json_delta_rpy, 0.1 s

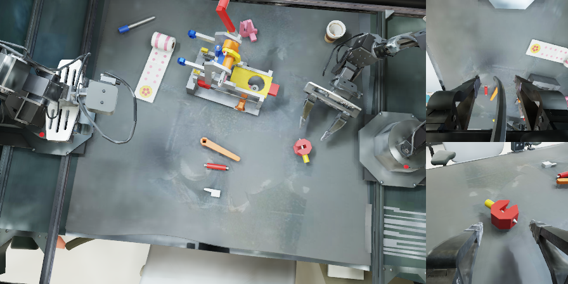R 22 -232 51, -88 39 -27, 41 91 1, 58. L -38 284 249, 0 -23 -97, 100 1 0, 48. Camera -196 22 919, 19 1 -98, 9 -100 1

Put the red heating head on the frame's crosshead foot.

{"right": {"position": {"x": 0.0, "y": 0.1, "z": -2.6}, "grip": 0.99}}
